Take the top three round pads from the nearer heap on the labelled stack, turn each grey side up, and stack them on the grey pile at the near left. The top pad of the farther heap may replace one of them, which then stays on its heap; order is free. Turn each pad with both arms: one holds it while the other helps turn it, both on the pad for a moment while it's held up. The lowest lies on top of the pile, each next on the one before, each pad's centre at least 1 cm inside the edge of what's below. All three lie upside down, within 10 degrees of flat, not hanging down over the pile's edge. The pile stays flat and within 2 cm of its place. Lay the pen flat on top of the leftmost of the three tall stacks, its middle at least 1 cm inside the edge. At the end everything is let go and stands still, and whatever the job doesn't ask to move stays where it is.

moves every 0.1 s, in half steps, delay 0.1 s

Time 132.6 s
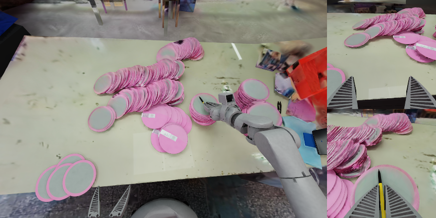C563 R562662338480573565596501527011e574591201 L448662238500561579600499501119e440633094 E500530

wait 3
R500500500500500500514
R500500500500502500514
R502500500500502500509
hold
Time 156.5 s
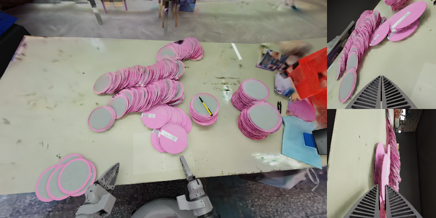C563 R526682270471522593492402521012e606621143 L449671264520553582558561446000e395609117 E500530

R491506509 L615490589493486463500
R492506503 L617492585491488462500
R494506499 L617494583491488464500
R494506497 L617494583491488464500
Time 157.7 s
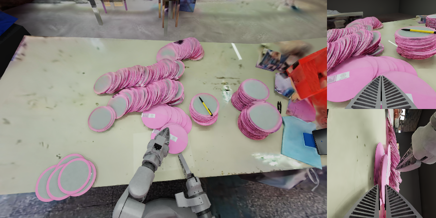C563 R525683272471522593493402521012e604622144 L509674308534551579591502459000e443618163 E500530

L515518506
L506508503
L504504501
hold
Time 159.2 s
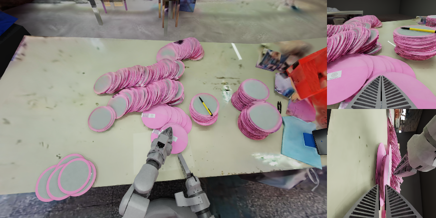C563 R524684273471523593493403522012e603622145 L512678310535551578591500459000e446616165 E500530

R495494518 L500504502
R496494514 L500508502
R498494512 L500516500
R499494510 L500522498
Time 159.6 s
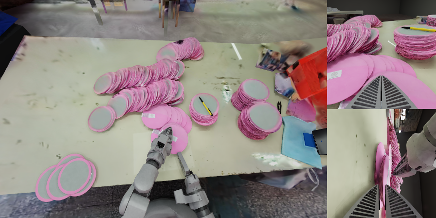C563 R524684275471523593493403522012e602623146 L512679310535551579591500459000e446616166 E500530

R499494508 L500518498
R499494508 L501512496
R499494506 L501508496
R499494506 L501508494
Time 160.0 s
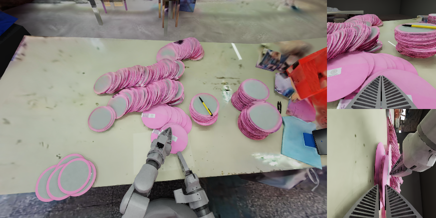C563 R524684275471523593493403522012e602623146 L511681310535551579591499460000e447616166 E500530

R499496504 L501508494
R499496504 L501508496e492496503
R502498502 L501508496
L492508499
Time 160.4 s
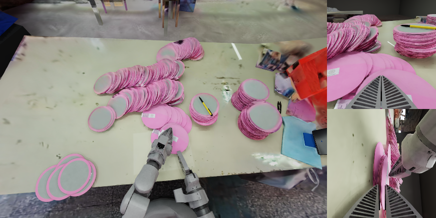C563 R523683276471522593493403521012e602623146 L512681310536550579591499459000e446616166 E500530

L494508497
L496508497
L499506496
L499506496
L498508498
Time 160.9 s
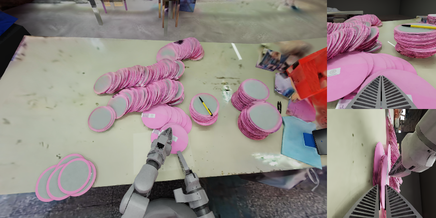C563 R523683276471522593493403521012e602623146 L512681310536550579591499459000e446616166 E500530

R500498500 L498510498
L501508496
L501506494
L501506490
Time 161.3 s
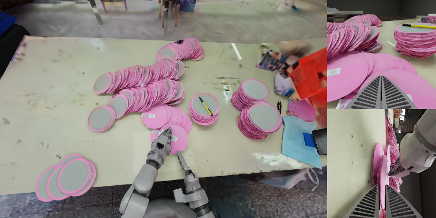C563 R523683276471522593493403521012e602623146 L512681310536550579591499459000e446616166 E500530

L502508486
L502508484
L503508482
L503508480
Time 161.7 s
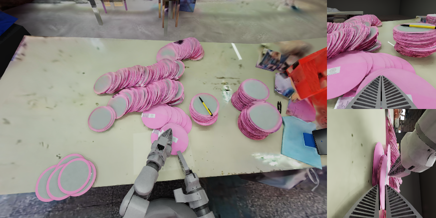C563 R523683276471522593493403521012e602623146 L512681308536550579591499459000e445617164 E500530

L503508478
L503508478
L505508480
L505510482
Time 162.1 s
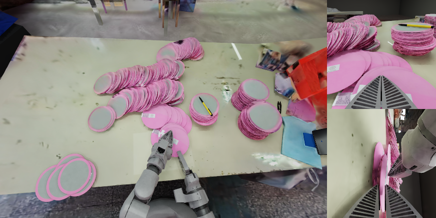C563 R523683276471522593493403521012e602623146 L513681305536550579591499459000e445620161 E500530

L505510482
L502510486
L502510488
L501510492
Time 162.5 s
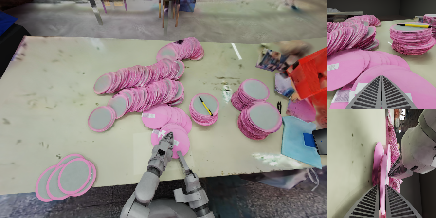C563 R523683276471522593493403521012e602623146 L513681303536550579591499459000e445621159 E500530

L501510492
L501510494
L501510494
L501510494
L501510494
L501510494
L501510494
L501510494
L501510494
R502500498 L501508494
R503500496 L501508494
R503500494 L501496494
R503502492 L501482494
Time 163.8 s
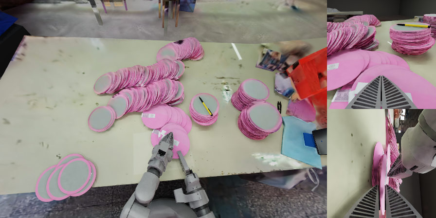C563 R524683276471522593493403521012e602623146 L513681303536550579591499459000e445621159 E500530

R503502492 L493456489497496495500
R503502494 L486430486495492489500
R501494496498500498495 L474424468490482474522
R503488496498500498495 L463424450487472466522
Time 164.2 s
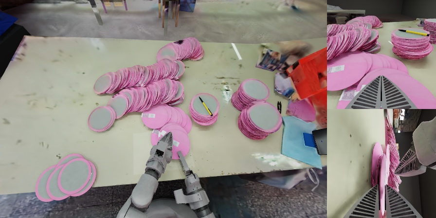C563 R524682275471522593493402521010e603622146 L510672300534551579593494464004e445624155 E500530

R502478498500500498495 L456420427482464455514
R502474498500500500495 L451414416480458445500
R502474500 L450410412480456441500
R502474500 L454408411480454441500
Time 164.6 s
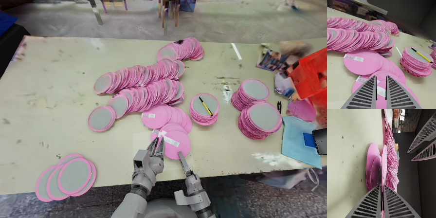C563 R523677274471522593493402521003e605621146 L495656287527552581592461494021e454631140 E500530

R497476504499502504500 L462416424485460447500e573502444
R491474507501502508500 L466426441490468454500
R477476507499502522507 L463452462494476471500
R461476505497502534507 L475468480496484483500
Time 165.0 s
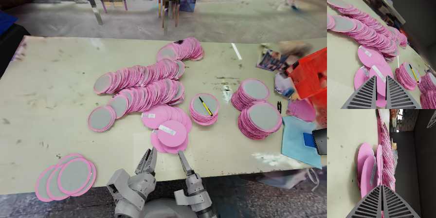C563 R523671276471520594498402520000e606620146 L487642273524552582573435521021e468632129 E500530

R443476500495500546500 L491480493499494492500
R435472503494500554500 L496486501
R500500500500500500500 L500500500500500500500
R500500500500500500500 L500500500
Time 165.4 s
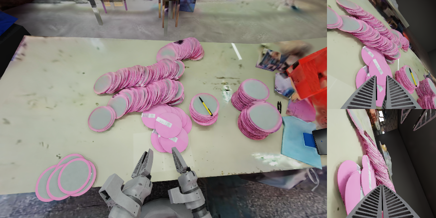C563 R515665278467513594523405521000e601623146 L484641271522552582569432525021e469632128 E500530

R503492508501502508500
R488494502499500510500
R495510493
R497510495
